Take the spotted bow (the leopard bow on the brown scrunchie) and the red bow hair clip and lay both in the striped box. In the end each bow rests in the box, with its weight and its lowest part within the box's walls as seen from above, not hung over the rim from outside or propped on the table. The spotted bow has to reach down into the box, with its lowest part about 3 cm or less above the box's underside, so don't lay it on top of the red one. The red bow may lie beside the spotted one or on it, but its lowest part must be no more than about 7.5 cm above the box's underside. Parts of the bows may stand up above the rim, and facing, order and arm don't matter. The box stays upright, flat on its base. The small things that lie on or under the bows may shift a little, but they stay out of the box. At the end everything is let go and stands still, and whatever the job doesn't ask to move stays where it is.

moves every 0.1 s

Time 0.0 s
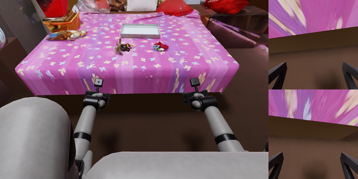C546 R588654385513565575598478502089e576603267 L445656386488567573598519499089e456603269

R490483489497492501500 L506482490500502498500 B500500502
R482464480495485502500 L513465478499505496500
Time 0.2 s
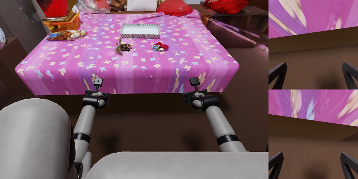C546 R584650383507567574598480508089e579602265 L446651384489567573598519497089e455603266

R478455475494481502500 L516455473499506495500
R479460473493480501500 L516460471498506495500
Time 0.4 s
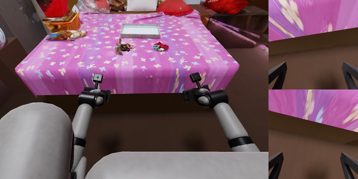C546 R580640379496569572596483522089e586600261 L450641379494568574599516493089e452604261

R478462471492480501500 L515462470498506495500
R479461471492480501500 L516459471499506495500
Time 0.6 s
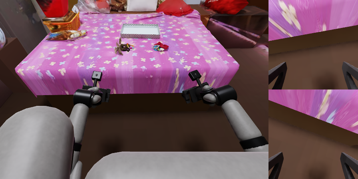C546 R573633373485573567592486536089e593597259 L452632373499568573599513490089e450604257

R479459472493480502500 L515459472498506495500
R481457474493481501500 L516459472498507494500
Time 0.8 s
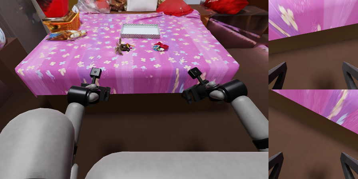C546 R569626366474576560587491549089e599592258 L455624368504569572599509486089e448604255

R480457474493481501500 L517457473499507495500
R479455475494480501500 L517457472499506495500
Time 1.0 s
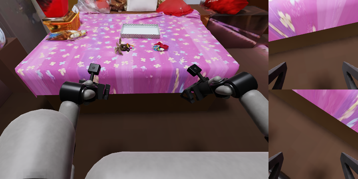C546 R563618361465578551579496561089e605587258 L459615363510569572598505481089e446603254

R481454476494481500500 L518458472498506494500
R479455475494481501500e527449509 L511458475497508495500
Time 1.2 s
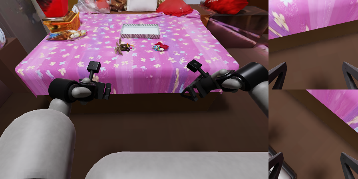C546 R559610355457580542570500571089e610580260 L462609357516570570597500478089e439599253

R489471486497488500500e518453503 L508469483498506498500e459453492
R501485497500496498500 L502480491501501502500
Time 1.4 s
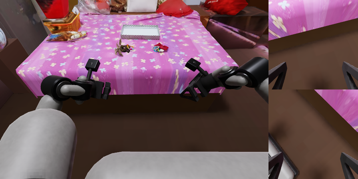C546 R556608353453580538565501576089e613576260 L462607356518569570597500475089e432595252

R503492501 L502492495
R503496500 L503498494
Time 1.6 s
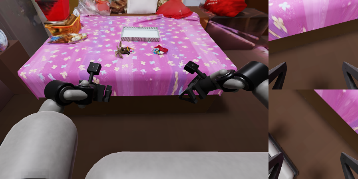C546 R556611353453580538564501577089e613576260 L463610355517569570597501475089e431594250

R504496501 L501496498
R504497502 L501497499
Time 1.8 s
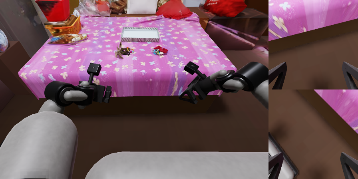C546 R556612353454580538564501577089e613576259 L463610354517570570597501476089e430594249

R503499501 L501499499
R502499501 L502499499e501503502
